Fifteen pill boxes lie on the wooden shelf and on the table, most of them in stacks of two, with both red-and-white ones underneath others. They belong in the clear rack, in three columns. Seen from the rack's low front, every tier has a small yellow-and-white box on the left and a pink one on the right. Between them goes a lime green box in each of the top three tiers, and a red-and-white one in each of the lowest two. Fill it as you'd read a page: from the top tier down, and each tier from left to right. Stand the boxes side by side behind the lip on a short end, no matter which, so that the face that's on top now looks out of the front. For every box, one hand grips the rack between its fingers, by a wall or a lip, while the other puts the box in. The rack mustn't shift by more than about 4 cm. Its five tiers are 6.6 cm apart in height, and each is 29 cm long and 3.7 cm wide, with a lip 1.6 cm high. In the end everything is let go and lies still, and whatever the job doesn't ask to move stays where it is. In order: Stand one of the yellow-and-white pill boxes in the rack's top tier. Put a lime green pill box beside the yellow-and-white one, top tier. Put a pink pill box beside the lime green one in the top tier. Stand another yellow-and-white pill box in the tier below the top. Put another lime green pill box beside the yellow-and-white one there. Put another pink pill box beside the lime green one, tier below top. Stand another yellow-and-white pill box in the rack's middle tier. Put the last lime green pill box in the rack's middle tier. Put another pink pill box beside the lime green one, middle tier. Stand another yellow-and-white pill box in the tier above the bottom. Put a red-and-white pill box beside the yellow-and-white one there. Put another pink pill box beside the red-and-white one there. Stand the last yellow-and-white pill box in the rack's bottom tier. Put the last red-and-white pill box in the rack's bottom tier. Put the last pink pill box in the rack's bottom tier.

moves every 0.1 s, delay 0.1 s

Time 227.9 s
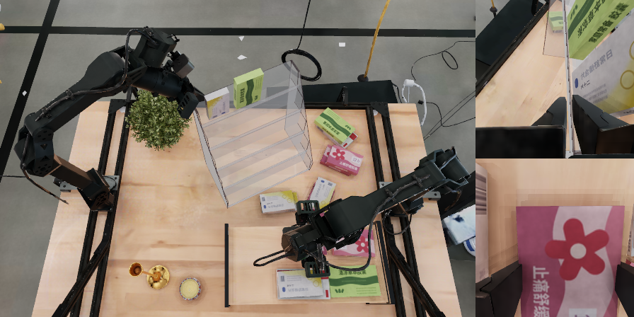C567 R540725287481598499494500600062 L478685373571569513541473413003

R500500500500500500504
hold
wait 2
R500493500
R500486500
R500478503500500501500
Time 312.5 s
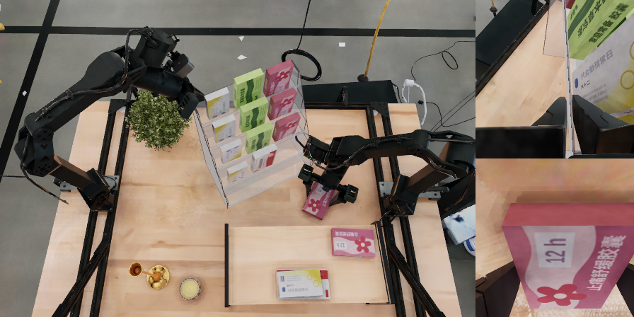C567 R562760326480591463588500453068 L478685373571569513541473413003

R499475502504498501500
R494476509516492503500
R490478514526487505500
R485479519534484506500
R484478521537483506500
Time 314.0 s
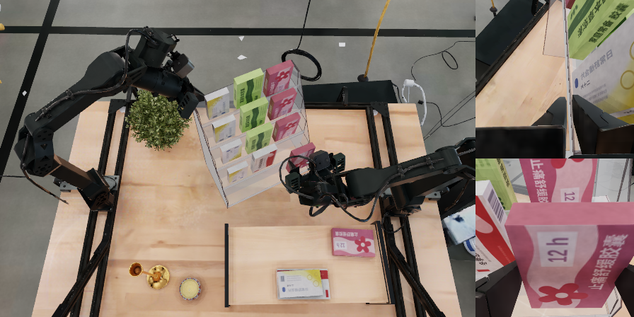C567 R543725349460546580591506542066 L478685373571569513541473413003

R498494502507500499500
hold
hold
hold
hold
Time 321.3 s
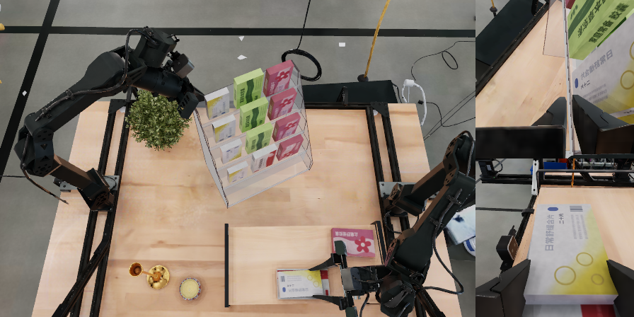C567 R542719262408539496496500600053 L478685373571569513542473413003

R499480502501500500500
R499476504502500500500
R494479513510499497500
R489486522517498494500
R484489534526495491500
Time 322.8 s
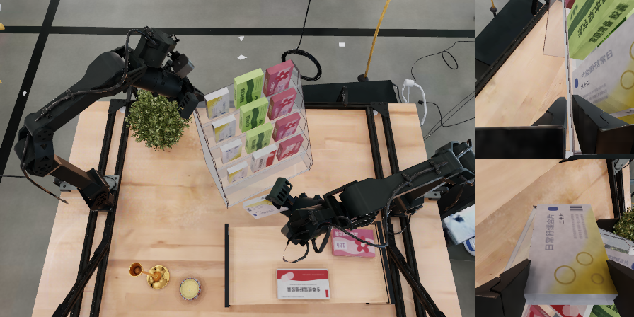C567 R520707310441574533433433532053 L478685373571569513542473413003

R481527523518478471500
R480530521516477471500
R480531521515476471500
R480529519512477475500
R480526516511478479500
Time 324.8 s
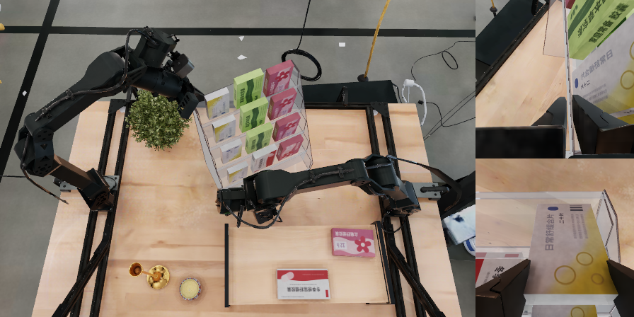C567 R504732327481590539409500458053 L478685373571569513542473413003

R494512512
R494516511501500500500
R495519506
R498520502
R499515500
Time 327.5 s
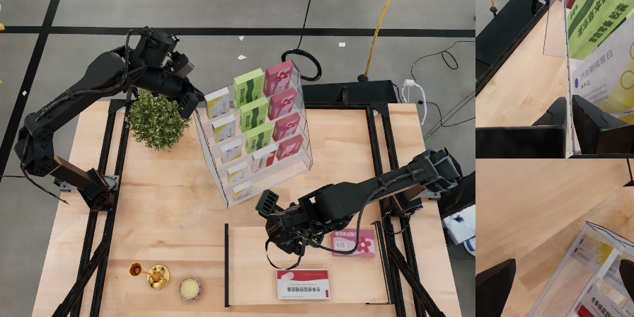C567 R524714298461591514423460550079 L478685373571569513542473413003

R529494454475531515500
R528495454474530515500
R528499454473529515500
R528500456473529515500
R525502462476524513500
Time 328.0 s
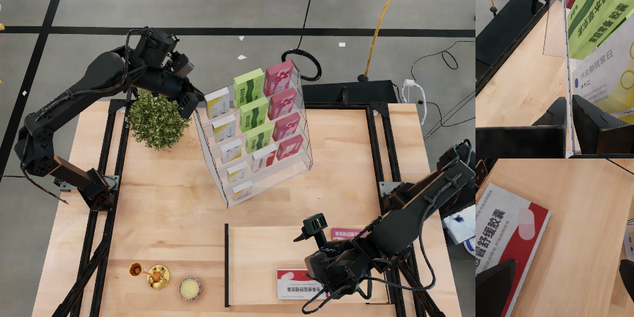C567 R538712274441581503473476593079 L478685373571569513542473413003

R521502467478520511500
R513502480486513508500
R509501487491508505500
R504501495496503502500
R501500498
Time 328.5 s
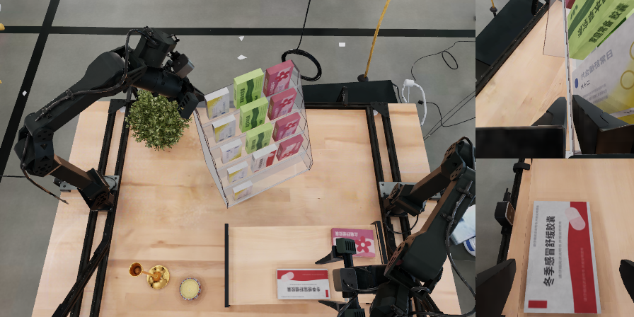C567 R546713262429570501500499600079 L478685373571569513542473413003

hold
hold
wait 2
R499505500
R497510500
R496516500
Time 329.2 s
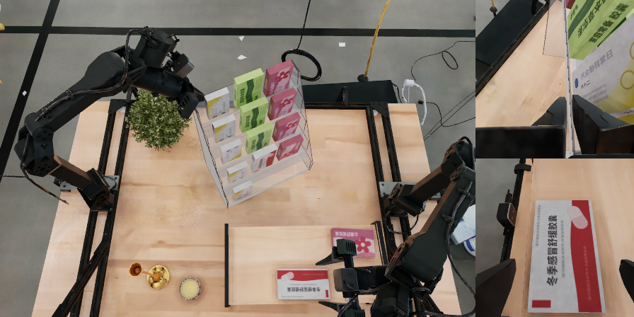C567 R546714262429570500501501600079 L478685373571569513542473413003

R495519500
R495520499
R495518500
R496514500
R497511500
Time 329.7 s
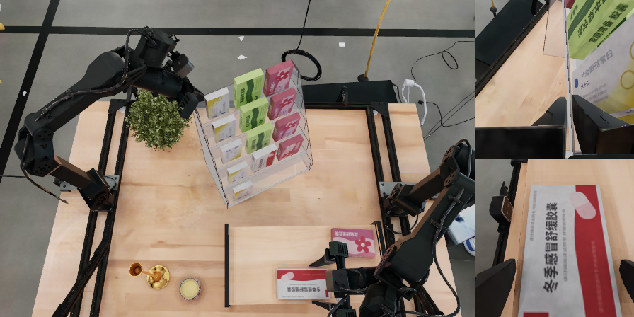C567 R543722262429570500501501600079 L478685373571569513542473413003

R499506500500501500494
R500504501500501500494
R500501500500500500487
R500501501500500500487
R500500500500500500487
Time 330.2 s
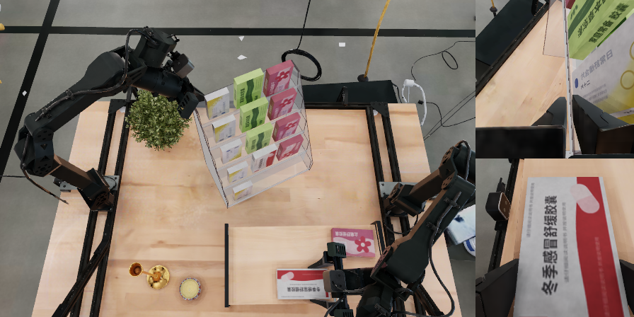C567 R543724262429570500501500600068 L478685373571569513542473413003

R500500500500500500487
R500500500500500500487
R500500500500500500494
R500493500500500500494
R500486500500500500494
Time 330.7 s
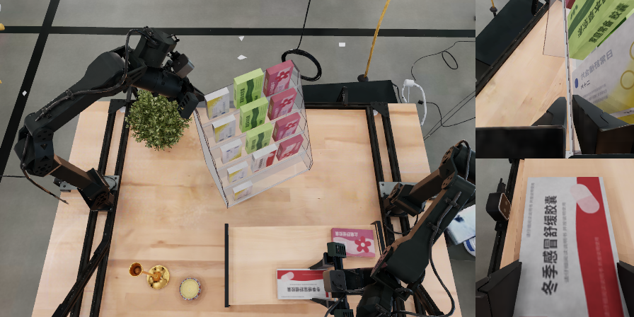C567 R543724262429570500501501600064 L478685373571569513542473413003

R500479503502500500504
R500475506503499500500
R497478521511495499500
R493484534519492498500
R491485550529488495500
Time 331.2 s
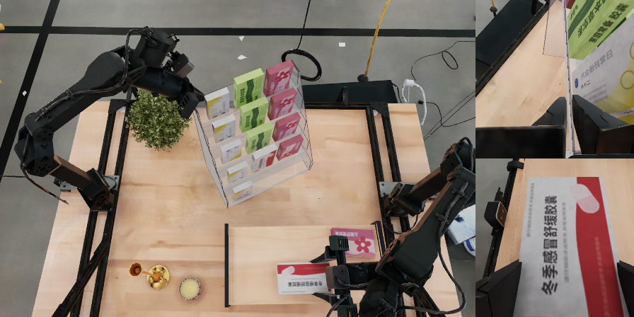C567 R542714267430571504496490599064 L478685373571569513542473413003

R490483560536486493500
R488483566539484491500
R488485567539484490500
R489491563538483486500
R489494559537483484500
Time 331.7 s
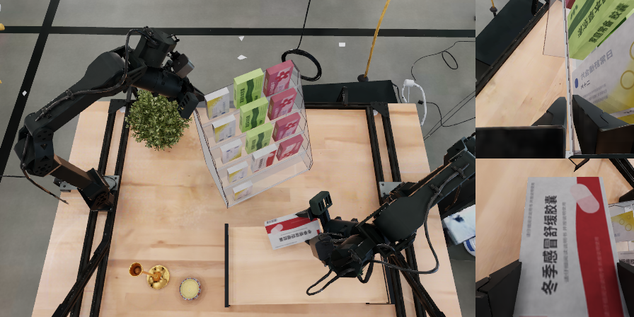C567 R537706297437572530466440572064 L478685373571569513542473413003

R490504550534481480500
R490512544531480477500
R491520535528479474500
R490524530526479473500
R490528527525478471500
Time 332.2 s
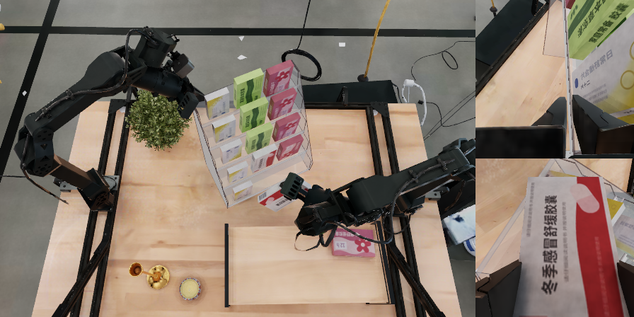C567 R532711320451573548424437517064 L478685373571569513542473413003

R489530526525478471500
R488529524523479473500
R487529522522481475500
R487523517518485480500
R490518514515489485500
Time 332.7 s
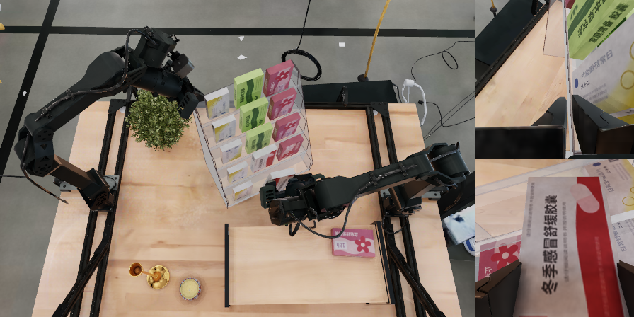C567 R526725332466572561407482468064 L478685373571569513542473413003

R493511509509493491500
R495508506506495494500
R498505503503498496500
R500502501
hold
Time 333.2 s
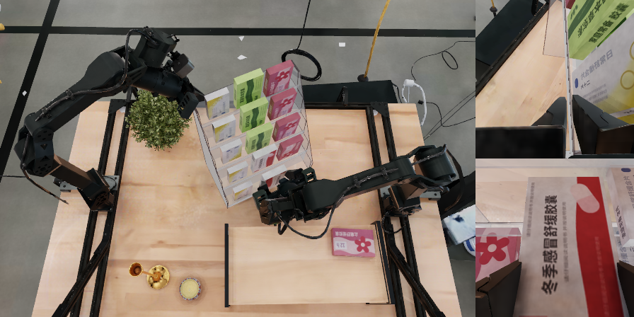C567 R524730335469568566410499457064 L478685373571569513542473413003

hold
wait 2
R498502505
R495503508
R494507512
R493510513
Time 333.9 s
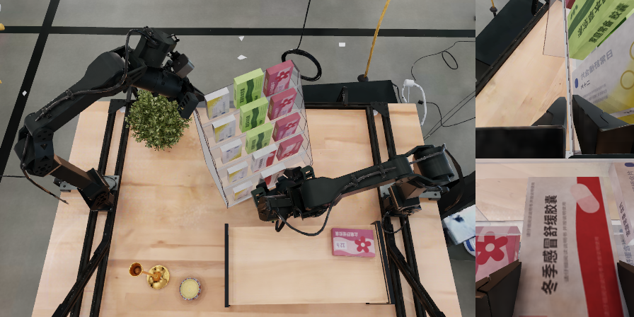C567 R523730337469568566409499458064 L478685373571569513542473413003

R495515510
R496517505
R499519501
R500517500
R500513500
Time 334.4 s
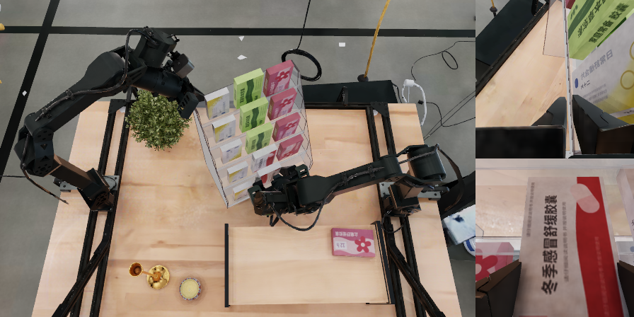C567 R521738341469568566409500458064 L478685373571569513542473413003

R500510500
R500505500501500501515
R501503500501500500515
R501501500500500500511
hold
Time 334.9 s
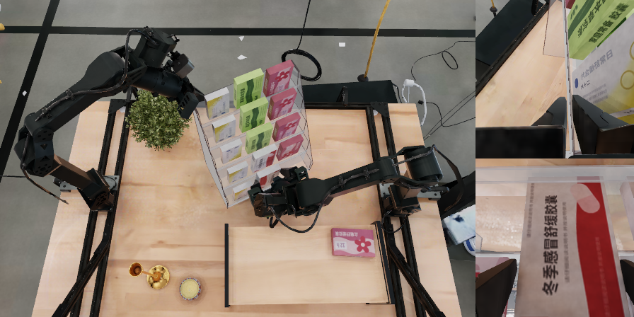C567 R521741341469568567409499458077 L478685373571569513542473413003

hold
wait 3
R502495496
R504489494
R506481489498501502500
R509477488495503503500
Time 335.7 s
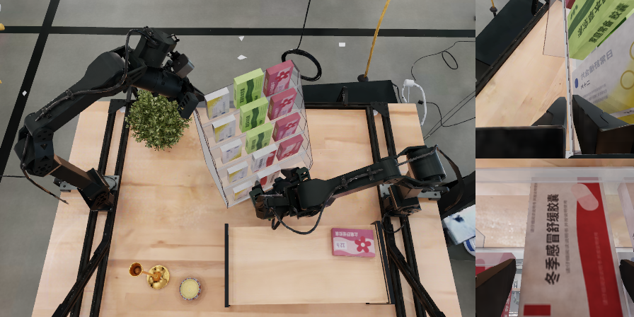C567 R522740340469568566409500458078 L478685373571569513542473413003

R518475487486511509500
R524475485478517514500
R530474480474523518500
R532475474473526520500
R534476471473528520500
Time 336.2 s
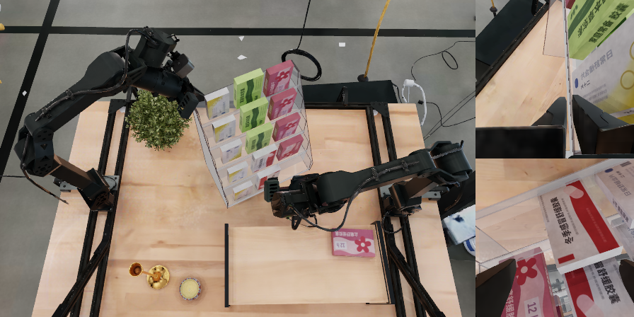C567 R533726331469579553405471488078 L478685373571569513542473413003

R535478470473529519500
R535479468473529518500
R535479467473529518500
R535480467472529517500
R535483466472529517500
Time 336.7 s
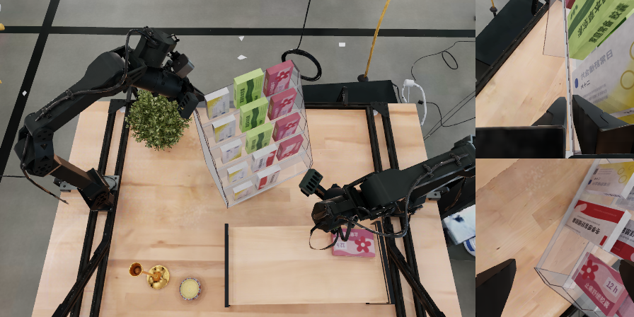C567 R550714315462587533430450551078 L478685373571569513542473413003

R534490465472529515500
R532495465473528514500
R530500467473526512500
R530503467473525511500
R527505470475523510500
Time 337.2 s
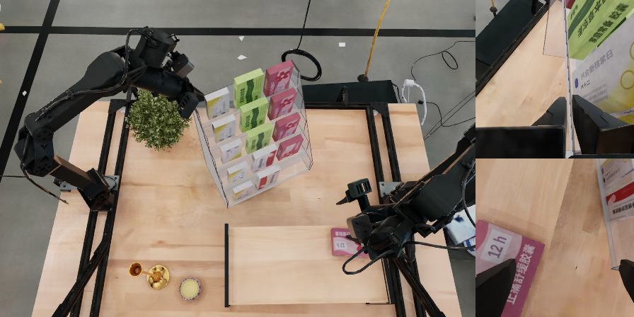C567 R566711297451586514478472593078 L478685373571569513542473413003

R524505471477521509500
R516504480484514506500
R511503487489508504500
R505501495495503502500
R502500498
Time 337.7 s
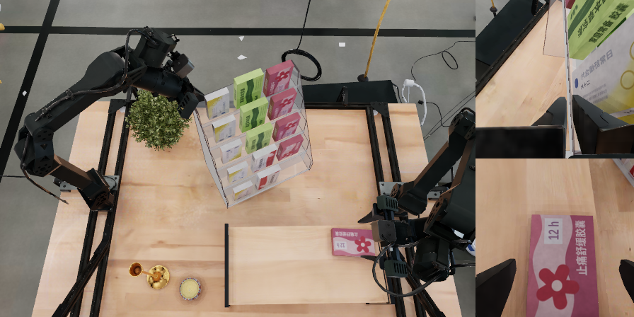C567 R575713287442582504506499600078 L478685373571569513542473413003

hold
hold
hold
R498504500
R497510501
R497516501
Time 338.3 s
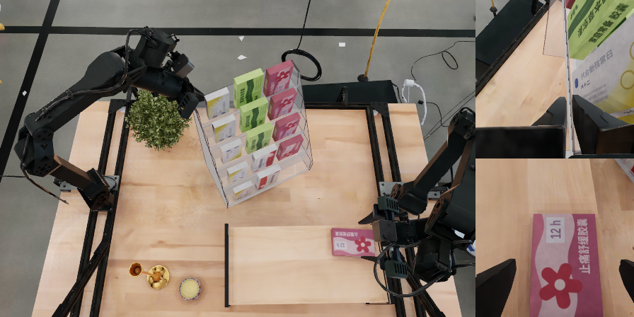C567 R575714286442581504506500600078 L478685373571569513542473413003

R497518500
R496519500
R496519499
R498514499
R499511500
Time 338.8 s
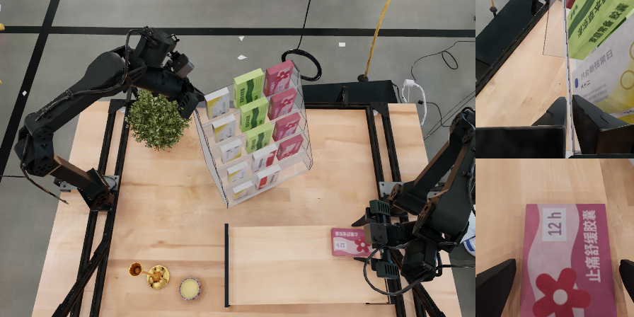C567 R573722287442581504506500600078 L478685373571569513542473413003

R499506500500500499494
R500503500500500499494
R500501500500500500487
R500501500500500500487
R500501501500501500487
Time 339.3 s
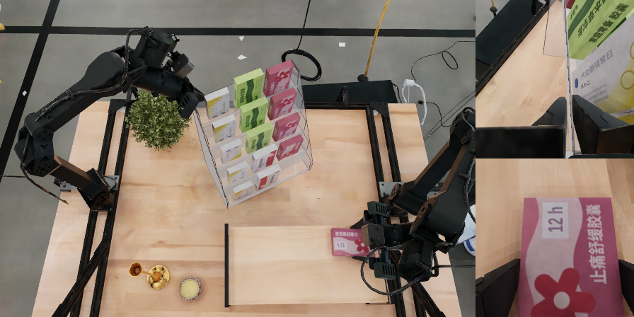C567 R573725287442582503506500600068 L478685373571569513542473413003

R500500500500500500487
R500500500500500500487
R500500500500500500487
R500500500500500500494
R500500500500500500494
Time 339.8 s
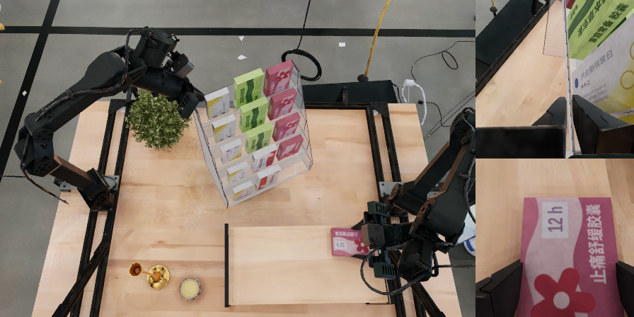C567 R573725287442582504506500600062 L478685373571569513542473413003

R500500500500500500494
R500494500500500500504
R500488500
R500480502501500500500
R499476504502499500500
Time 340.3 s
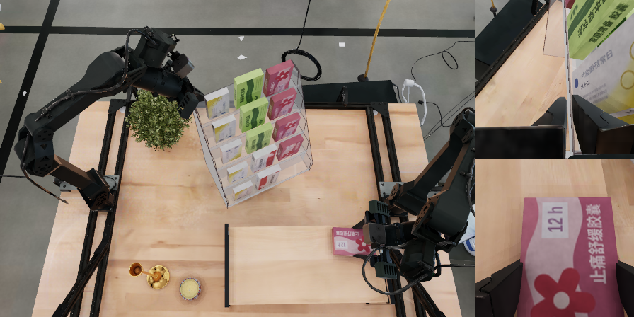C567 R573721287442581503506500600062 L478685373571569513542473413003

R495481514509494498500
R491487524515489497500
R487492536523484495500
R484493542527481494500
R483496544530479491500
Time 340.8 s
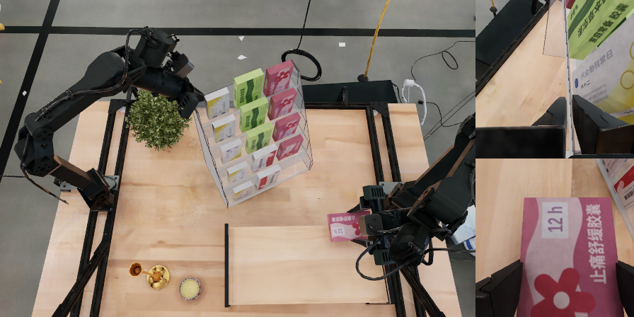C567 R569714298446583513489477597062 L478685373571569513542473413003

R483499543530479490500
R484505542530478487500
R484511541530477485500
R483516538529477483500
R484518536529477481500
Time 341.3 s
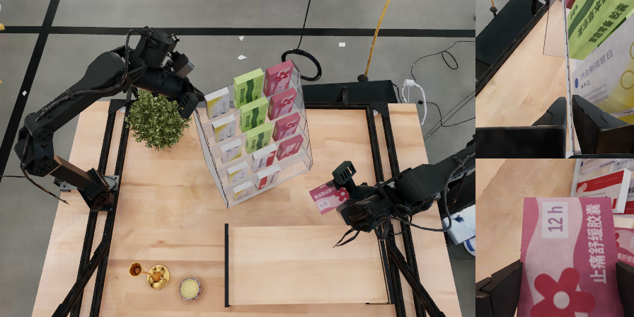C567 R561716319455582535446444563062 L478685373571569513542473413003

R484521534528477480500
R484522533528477480500
R485523530528477479500
R485523528528478479500
R486524522528479479500
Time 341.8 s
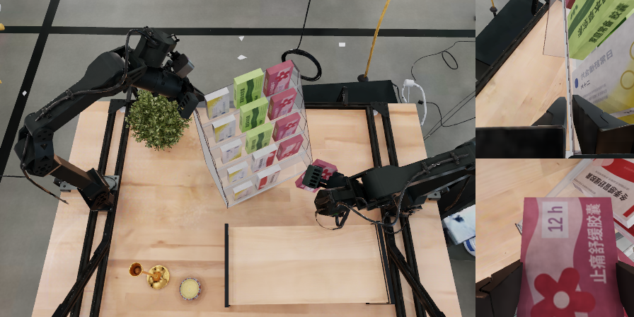C567 R553726335465575556412453507062 L478685373571569513542473413003

R485524517528479479500
R487523509526481480500
R488521504525483481500
R492514500518488487500
R496509499512493492500
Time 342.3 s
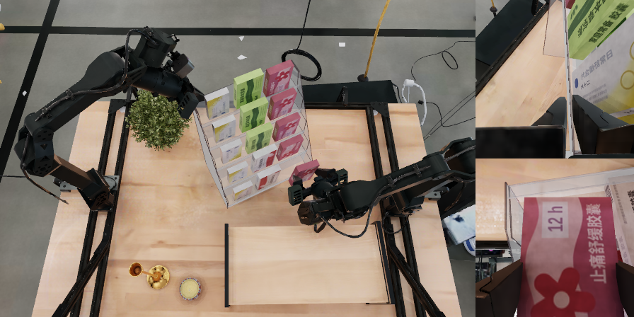C567 R547737341466558574408493462062 L478685373571569513542473413003

R498505499505497497500
hold
hold
hold
hold
